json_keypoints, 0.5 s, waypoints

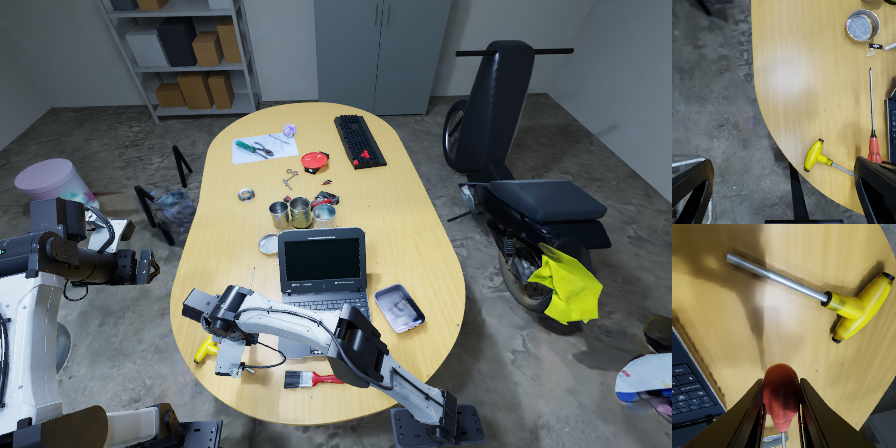R 210 166 104, 23 17 -96, 5 98 19, 25. L 274 358 318, 48 1 -88, 0 -100 -1, 98. Camera -110 -66 873, 67 -3 -75, -5 -100 0
{"right": {"points": [183.0, 145.0, 219.0, 209.1, 143.7, 99.7, 211.2, 188.3, 108.3]}, "left": {"points": [217.0, 357.3, 423.7, 274.4, 299.3, 317.8, 274.0, 417.4, 318.7]}}

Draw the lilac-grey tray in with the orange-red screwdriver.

{"right": {"points": [196.7, 138.9, 145.3, 221.3, 129.7, 27.8, 221.5, 149.7, 27.9]}, "left": {"points": [217.0, 357.3, 423.7, 274.4, 299.2, 317.8, 274.1, 417.4, 318.7]}}
